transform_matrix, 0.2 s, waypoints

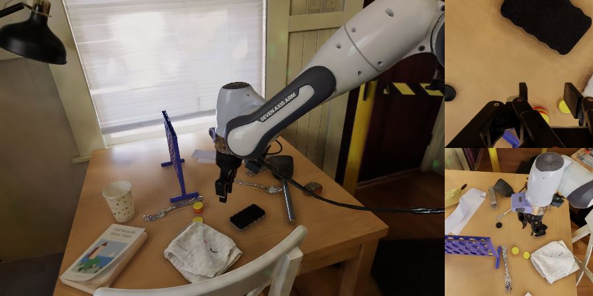R 740 -63 81, 13 1 -99, -11 99 -1, 45. Camera 418 521 595, 43 -77 -47, -89 -45 -7
matrix: -0.984 -0.114 0.134 0.740 -0.114 0.994 0.008 -0.063 -0.134 -0.008 -0.991 0.081; gripper: 0.045

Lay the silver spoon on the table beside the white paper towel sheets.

matrix: -0.980 -0.078 0.183 0.731 -0.078 0.997 0.011 -0.097 -0.183 -0.004 -0.983 0.083; gripper: 0.040
